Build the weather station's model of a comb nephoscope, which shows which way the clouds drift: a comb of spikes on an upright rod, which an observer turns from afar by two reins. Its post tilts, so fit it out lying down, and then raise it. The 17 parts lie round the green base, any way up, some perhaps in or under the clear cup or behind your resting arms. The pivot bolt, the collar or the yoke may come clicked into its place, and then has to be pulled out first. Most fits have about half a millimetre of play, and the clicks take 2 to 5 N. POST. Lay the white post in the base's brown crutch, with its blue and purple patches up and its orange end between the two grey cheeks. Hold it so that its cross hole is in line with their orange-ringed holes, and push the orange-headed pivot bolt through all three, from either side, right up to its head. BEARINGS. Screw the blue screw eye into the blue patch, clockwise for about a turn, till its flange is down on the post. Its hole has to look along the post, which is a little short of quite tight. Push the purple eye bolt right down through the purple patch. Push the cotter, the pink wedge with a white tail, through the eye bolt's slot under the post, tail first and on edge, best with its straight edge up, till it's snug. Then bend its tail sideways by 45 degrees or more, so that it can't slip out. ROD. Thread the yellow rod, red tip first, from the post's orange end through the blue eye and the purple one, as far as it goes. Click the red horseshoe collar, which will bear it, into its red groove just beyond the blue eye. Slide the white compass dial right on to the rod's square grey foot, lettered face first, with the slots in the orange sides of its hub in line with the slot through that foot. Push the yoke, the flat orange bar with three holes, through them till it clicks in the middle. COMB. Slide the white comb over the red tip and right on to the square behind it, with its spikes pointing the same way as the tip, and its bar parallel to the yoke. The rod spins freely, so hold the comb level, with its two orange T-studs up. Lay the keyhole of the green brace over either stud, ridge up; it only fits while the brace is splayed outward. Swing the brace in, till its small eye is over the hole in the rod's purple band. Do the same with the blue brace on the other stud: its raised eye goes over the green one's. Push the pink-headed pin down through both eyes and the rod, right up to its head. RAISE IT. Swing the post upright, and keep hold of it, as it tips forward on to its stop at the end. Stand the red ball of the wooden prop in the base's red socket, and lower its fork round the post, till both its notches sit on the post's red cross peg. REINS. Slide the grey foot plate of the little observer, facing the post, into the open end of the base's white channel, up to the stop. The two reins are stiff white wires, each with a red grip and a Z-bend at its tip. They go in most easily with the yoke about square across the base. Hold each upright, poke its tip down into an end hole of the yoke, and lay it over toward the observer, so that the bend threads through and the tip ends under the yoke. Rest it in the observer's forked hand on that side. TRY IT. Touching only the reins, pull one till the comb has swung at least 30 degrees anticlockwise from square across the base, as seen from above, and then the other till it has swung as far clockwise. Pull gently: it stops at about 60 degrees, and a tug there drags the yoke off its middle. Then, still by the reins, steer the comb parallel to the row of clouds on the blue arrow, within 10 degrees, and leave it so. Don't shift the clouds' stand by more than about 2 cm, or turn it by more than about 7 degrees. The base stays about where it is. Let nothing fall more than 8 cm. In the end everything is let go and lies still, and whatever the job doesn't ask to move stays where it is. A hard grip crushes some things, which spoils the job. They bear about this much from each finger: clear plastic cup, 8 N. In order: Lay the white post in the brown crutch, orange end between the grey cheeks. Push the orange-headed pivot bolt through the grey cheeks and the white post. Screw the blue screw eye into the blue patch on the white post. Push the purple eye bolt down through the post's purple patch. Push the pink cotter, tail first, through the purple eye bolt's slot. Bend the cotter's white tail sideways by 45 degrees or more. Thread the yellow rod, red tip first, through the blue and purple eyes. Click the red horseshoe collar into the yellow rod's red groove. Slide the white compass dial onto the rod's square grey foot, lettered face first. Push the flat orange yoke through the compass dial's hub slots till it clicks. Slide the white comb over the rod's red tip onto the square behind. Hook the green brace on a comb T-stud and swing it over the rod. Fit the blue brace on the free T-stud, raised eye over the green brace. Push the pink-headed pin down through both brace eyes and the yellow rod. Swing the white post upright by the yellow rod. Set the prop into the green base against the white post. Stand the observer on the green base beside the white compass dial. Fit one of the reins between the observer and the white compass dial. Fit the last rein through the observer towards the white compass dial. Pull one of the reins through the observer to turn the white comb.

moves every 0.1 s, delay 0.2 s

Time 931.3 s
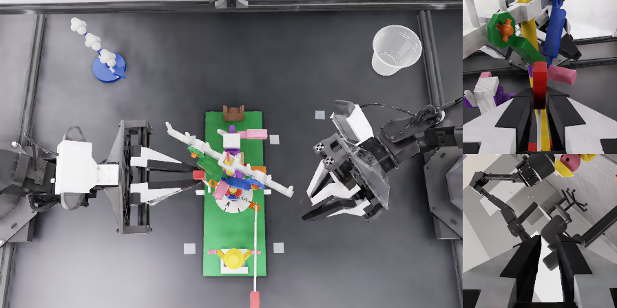C573 R522645269420535452555576465011 L486638283600502504504512401009

L503505505
L503505504
L502505502
L501503500
L501502500
